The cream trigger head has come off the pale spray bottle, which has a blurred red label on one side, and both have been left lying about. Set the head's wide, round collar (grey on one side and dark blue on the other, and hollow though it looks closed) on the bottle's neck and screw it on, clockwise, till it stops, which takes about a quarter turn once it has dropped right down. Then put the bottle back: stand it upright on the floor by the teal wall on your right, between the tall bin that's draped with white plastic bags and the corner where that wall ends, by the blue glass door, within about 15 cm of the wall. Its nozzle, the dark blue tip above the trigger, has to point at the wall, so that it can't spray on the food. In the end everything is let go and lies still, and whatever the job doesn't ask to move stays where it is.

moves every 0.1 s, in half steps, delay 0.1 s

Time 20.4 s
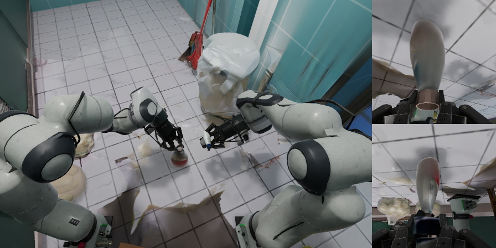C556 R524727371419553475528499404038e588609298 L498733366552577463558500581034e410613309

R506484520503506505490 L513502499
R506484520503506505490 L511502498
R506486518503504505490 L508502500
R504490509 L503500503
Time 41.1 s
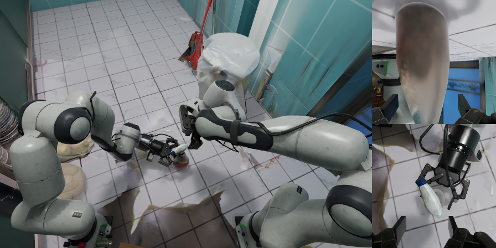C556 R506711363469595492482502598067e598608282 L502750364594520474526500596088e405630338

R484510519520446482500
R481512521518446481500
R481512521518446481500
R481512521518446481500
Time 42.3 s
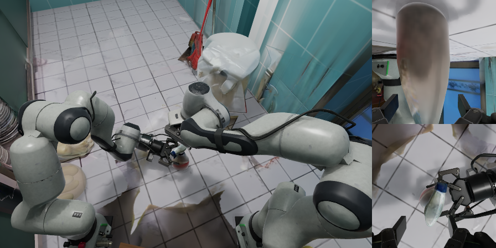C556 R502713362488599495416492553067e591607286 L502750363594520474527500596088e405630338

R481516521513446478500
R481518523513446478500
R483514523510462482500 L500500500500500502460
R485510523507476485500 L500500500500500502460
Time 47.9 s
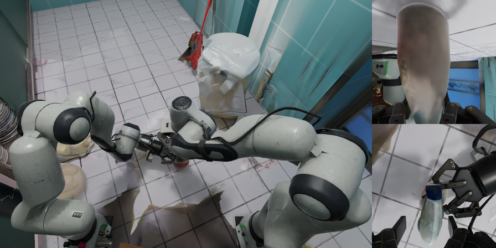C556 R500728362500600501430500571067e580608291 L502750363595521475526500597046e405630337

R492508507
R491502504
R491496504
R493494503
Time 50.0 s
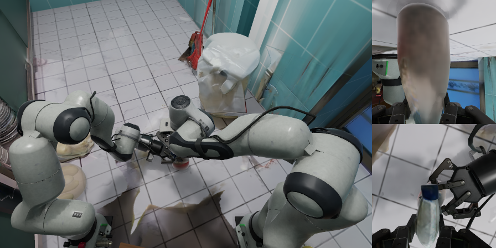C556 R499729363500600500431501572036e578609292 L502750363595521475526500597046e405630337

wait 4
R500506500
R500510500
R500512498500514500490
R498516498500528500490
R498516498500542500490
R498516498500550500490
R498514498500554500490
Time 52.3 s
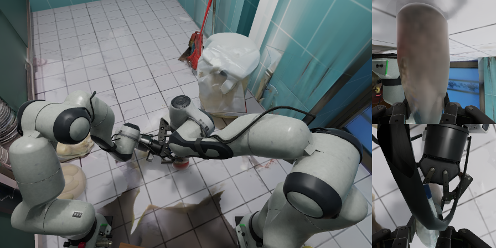C556 R497730363500600500506500600036e577609292 L502750363595520475526500597045e405630337

R501514496500514498490
R501514496500514498490
R501514496500514498490
R501514496500510498490
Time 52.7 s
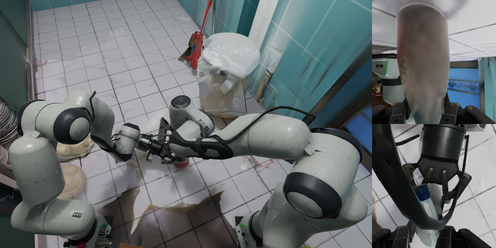C556 R497730363500600500509500600036e577609292 L502750363595520475526500597045e405630337

R503514497500506500490
R503514497
R503514497
R503514497
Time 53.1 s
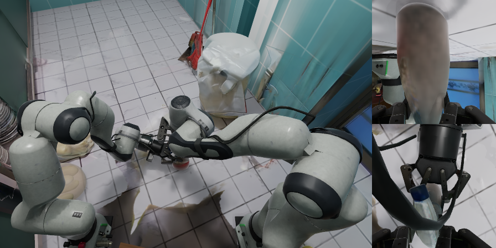C556 R497730363500600500512500599036e577609292 L502750363595520475526500597045e405630337

R503514497
R503514497
R503514497 L500502500500502500540
R503514497 L500502500500502500540
R503514497 L500502500500502500540
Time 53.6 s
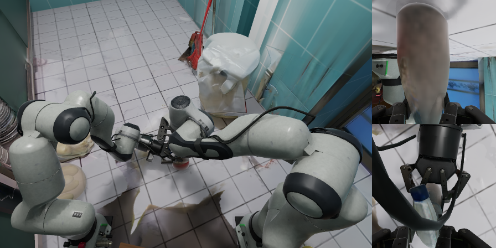C556 R497730363500600500513500599036e577609292 L502750363595520475526500597050e405630337

R503514497 L498504500500502502533
R503512497 L497506497500500502520
R503512497 L495508495500500502507
R503512497 L495508495
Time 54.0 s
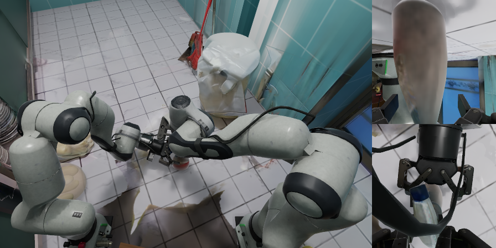C556 R497730363500600500515500599036e577609292 L503749364595520475526499597088e405630337

R503512497 L495508495
R503512497 L495508495
R503512497 L495508495
R503512497 L495508495
R501512496 L497506497
R501512496 L497504497
R500506498500506500490 L470502508
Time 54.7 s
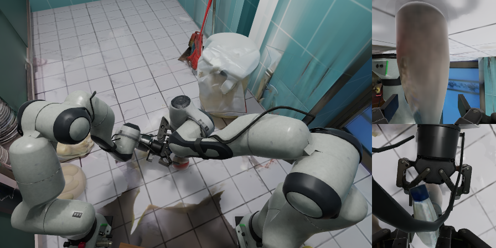C556 R497730363500600500515500599036e577609292 L503750363595521475526500597088e405630337

R500498498500518500490 L441500516
R500494500500524500490 L422498522
R502478500500532498490 L413482524
R504462501500538498490 L413470524
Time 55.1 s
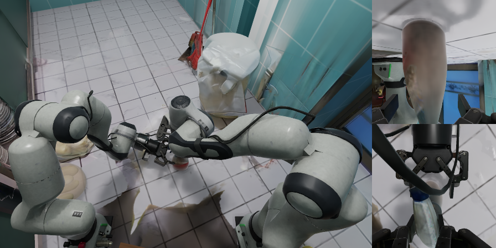C556 R497730363500600500526501596036e577609292 L495752365594522474527500596088e403630337

R529448498500538500490 L435452515
R554434495502536500490 L458438507
R572422491503530503490 L477430501
R590424489505530503490 L489442494
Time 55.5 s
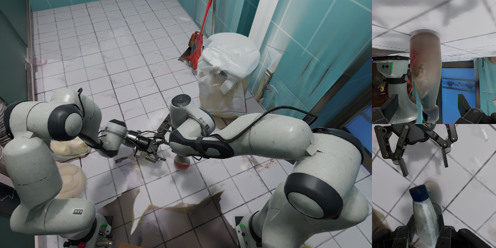C556 R500728363502600497548501588036e579608291 L485749369595520475526499597088e399628337

R603432485507530504490 L493456492
R599446486507526504490 L496470491
R603456489507526504490 L498478491
R604460493508528502490 L497482493
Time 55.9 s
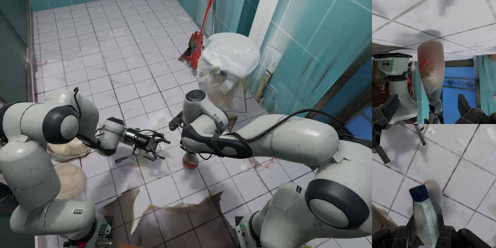C556 R512723362501600496565502576036e589607286 L484745369595521475526498597088e398625333

R595464496508526502490 L499482496
R598464500510526502490 L498484498
R600464503510528502490 L496486499
R591464503510526502490 L496492499
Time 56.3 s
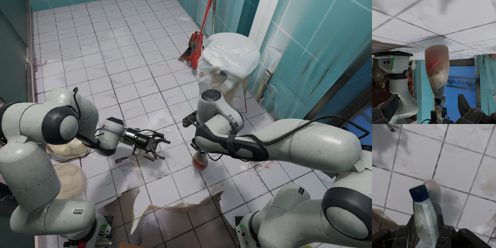C556 R525722363501600496578501563036e596608280 L484743368595520475526500597088e398625332

R595464504507526504490 L498496500
R599466507507528504490
R591468507508524502490
R594468510510526502490
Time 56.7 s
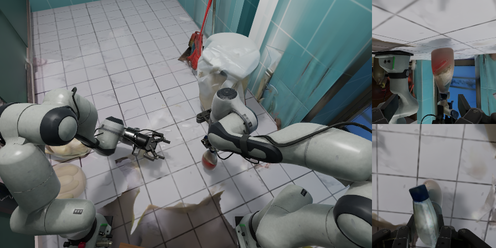C556 R538721364501600496588501547036e602609275 L484742368594521475526500597088e398624331

R596468512510528502490
R588470510510526502490
R591470513508526502490
R593472516508528502490
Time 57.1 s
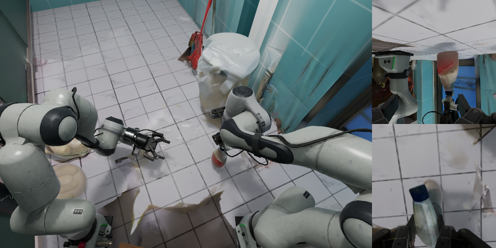C556 R551721367501600496595500530036e605610270 L484742368594521475526500597088e398624331

R585472516508526502490
R588472521508526500490e519514451
R592472522508528500490e515512456
R584474520508524500490
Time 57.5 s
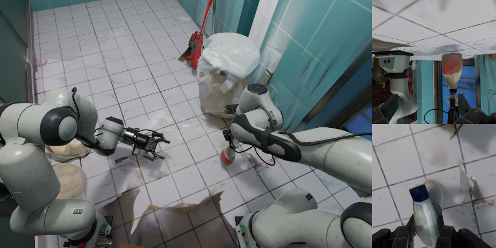C556 R563720370500600496599501511036e605610267 L484742368594521475526500597088e398624331

R587474525508526500490
R587472531509528498490
R579472533509526498490
R583470542509528498490
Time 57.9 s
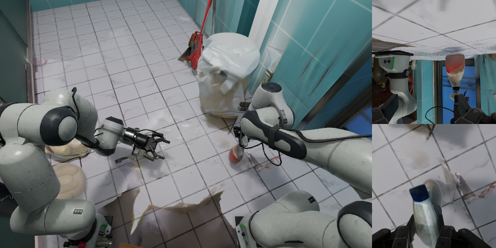C556 R576721373499600496600501493036e604610265 L484742368594521475526500597088e398624331

R585472551509528498490
R581474554509526496490
R583478561507526495490
R586482567506528493490
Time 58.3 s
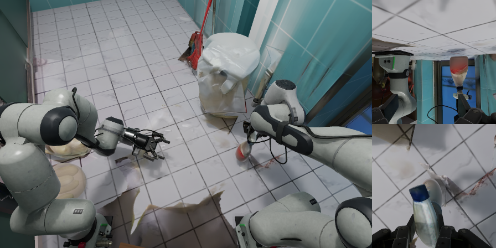C556 R586720377498600497597502474036e603610266 L484742368594521475526500597088e398624331

R578482566506526493490
R581484572505528495490
R582484577505530495490
R573482571505526497490
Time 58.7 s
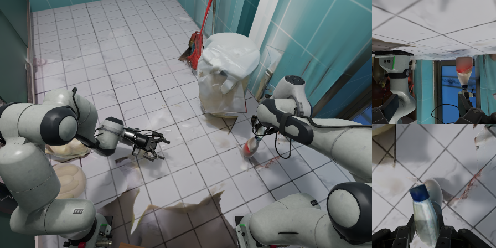C556 R598720383499600498590500457036e601609272 L484743368594521475526500597088e398624331

R570482576505528497490
R566482582504530499490
R557480580506528499490
R557482588504530499490
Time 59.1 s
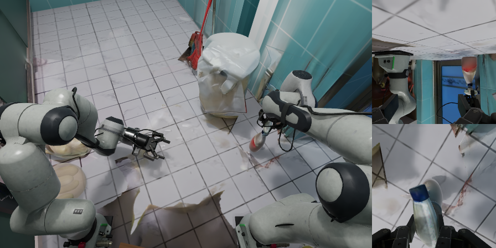C556 R608721392500600498581499441036e598608281 L484742368595521475526500597088e398624331

R558482594504532499490
R553482589504528499490
R551482597505530497490
R550482603505532497490
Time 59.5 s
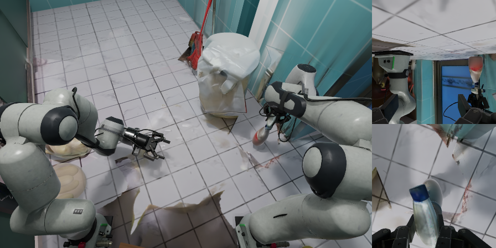C556 R615722402499600498569499427036e595608292 L484743368595521475526500597088e398624331

R543480595505528497490
R540480602505528497490
R535480606505530497490
R528476598503528497490
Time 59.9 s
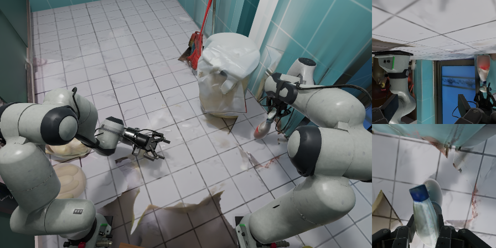C556 R620723414499600499554499416036e591611305 L484743368595521475526500597088e398624331

R522476601503528497490
R516474597502528498490
R513472593502526498490
R513468572502516498490
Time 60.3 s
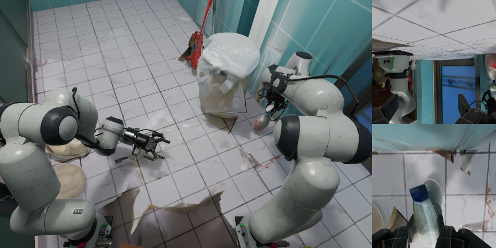C556 R621725426499600499537499407036e587616317 L484743368595521475526500597088e398624331

R512480548502518498490
R510488529502520498490
R507492516502522498490
R507488514504518499490
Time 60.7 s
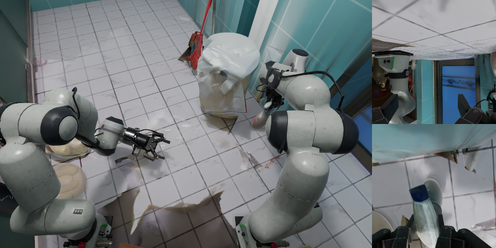C556 R622728432500600498525498403036e586620324 L484743368595521475526500597088e398624331

R507484516506510499490
R507482516507502497490
R509488516507498497490
R509494516507496497490
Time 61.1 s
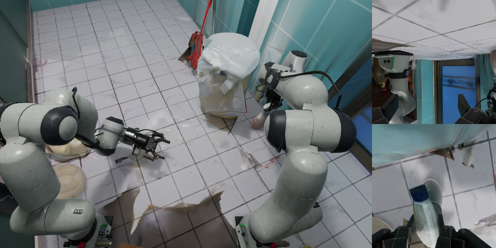C556 R622730432499600497517497401036e585620326 L484743368595521475526500597088e398624331

R509500514507496497490
R509502514507494497490
R510502512507494497490
R510502512505494497490
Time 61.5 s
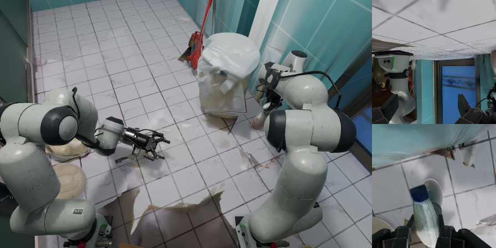C556 R622730432499600498516498401036e585620326 L484743368595521475526500597088e398624331

R508502510505494497490
R508502510505494497490e506500499
R510502510505494497490
R510502510505494497490
R509502508505494497490
R507502508505492495490
R507502508505492495490
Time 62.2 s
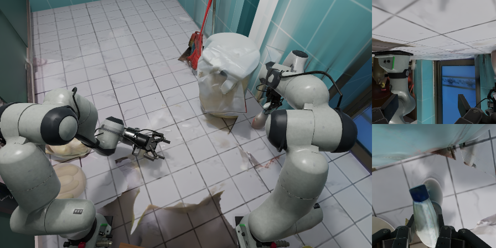C556 R622730433498600498516498401036e586621326 L484743368595521475526500597088e398624331

R507502508505492495490
R509502506505492495490
R509502506503492495490
R509502506503492495490
R509502506503492495490
R509502506503492495490
R509502506503492495490
R509502506503492495490
R503502503503492495490
R500502500503492495490
R500502500503494495531
R502502500503494495531
R502502500503492495531
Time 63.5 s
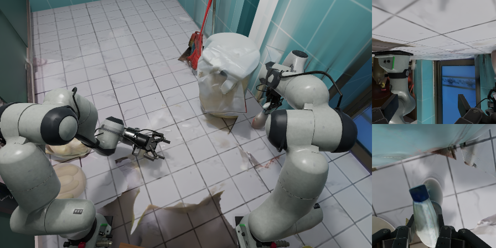C556 R622730433498600498515498401040e586621326 L484743368595521475526500597088e398624331

R502498500503492495522
R505490503505492495510
R506482501505492497500
R505482497503494497500
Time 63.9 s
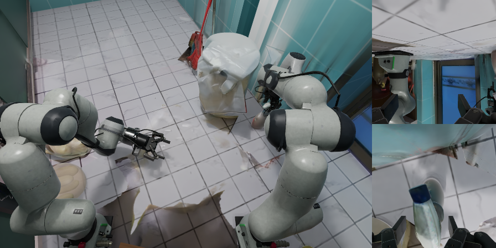C556 R621732433499600499516499401066e586621326 L484743368595521475526500597088e398624331

R501482494502494498500
R500486492
R498490491
R497496493
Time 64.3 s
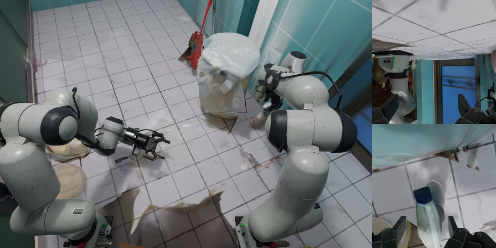C556 R622730434500600500518500402066e586620325 L484743368595521475526500597088e398624331

R499500496
R500486498
R502468500
R502434502
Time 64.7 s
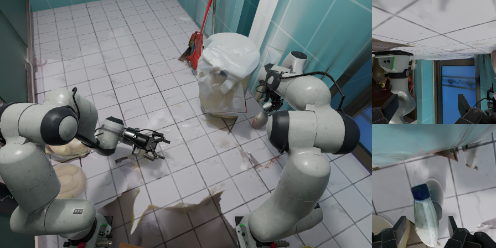C556 R622729433500600501519501402066e586619323 L484743368595521475526500597088e398624331

R502406500
R496384471
R493374445
R492406451496506501500
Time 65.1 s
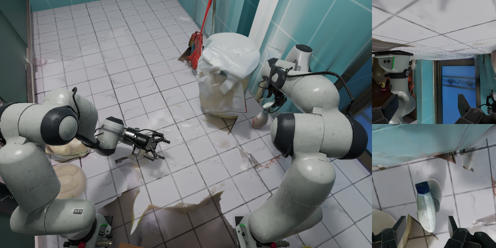C556 R622718431501600501521501402066e587616318 L484743368595521475526500597088e398624331

R489444463498506502500
R492480480498506502500
R496504491496506499500
R498510498494508499500
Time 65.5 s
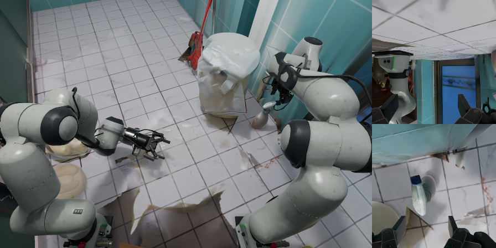C556 R621707426500600502522502402066e590612310 L484743368595521475526500597088e398624331

R500506502496508499500
R501502506497506497500
R503500507
R503498507
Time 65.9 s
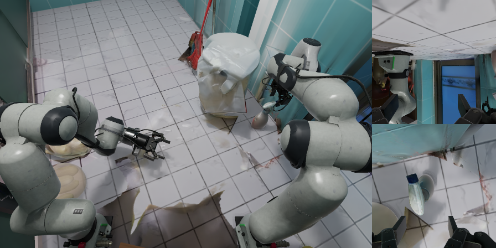C556 R620709425500600501519501402066e589612310 L484743368595521475526500597088e398624331

R505496507
R505494507
R505496507
R503498505
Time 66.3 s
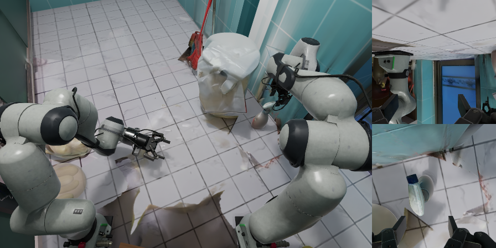C556 R620709425501600500518500402066e589613311 L484743368595521475526500597088e398624331

hold
hold
hold
hold
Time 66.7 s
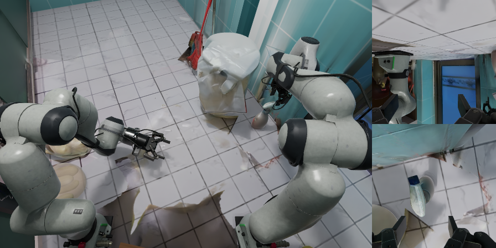C556 R621708426501600500518499402066e589613312 L484743368595521475526500597088e398624331

hold
hold
hold
hold
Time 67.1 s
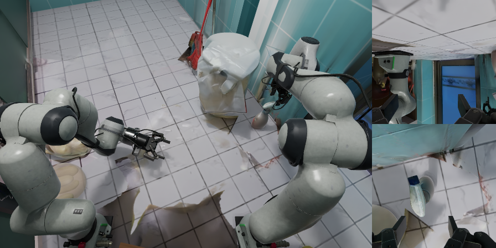C556 R621709426501600500518499402066e589613312 L484743368595521475526500597088e398624331

hold
hold
hold
hold
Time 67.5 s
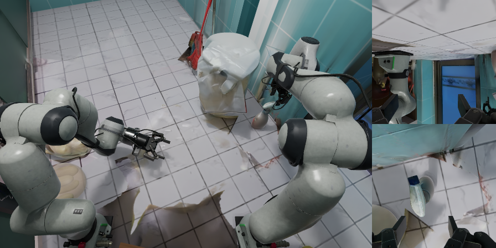C556 R621709426501600500518499402066e589613312 L484743368595521475526500597088e398624331

hold
hold
hold
hold
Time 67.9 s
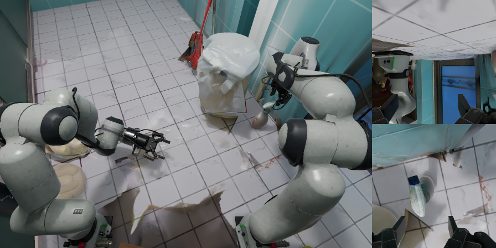C556 R621709426501600500518499402066e589613312 L484743368595521475526500597088e398624331

done
